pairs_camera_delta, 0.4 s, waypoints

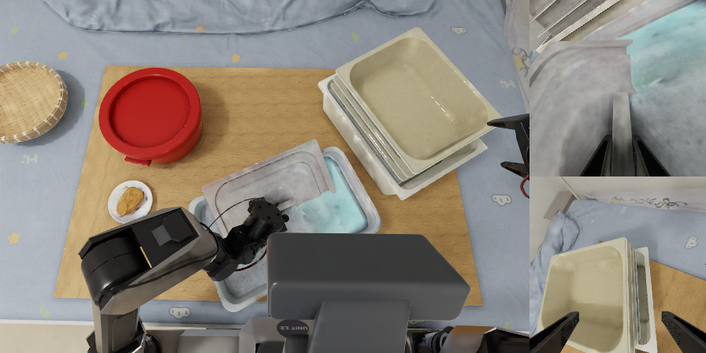R 436 -59 483, 5 -24 97, 46 87 19, 80. L 32 85 681, 41 -30 86, 38 91 14, 16. Camera 763, 0 -29 -96

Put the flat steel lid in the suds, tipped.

R: position x=+0 y=+0 z=+0 grip=+1 | L: position x=-1 y=+8 z=+14 rotation rx=-0.3 ry=-0.8 rz=+0.8 grip=+16
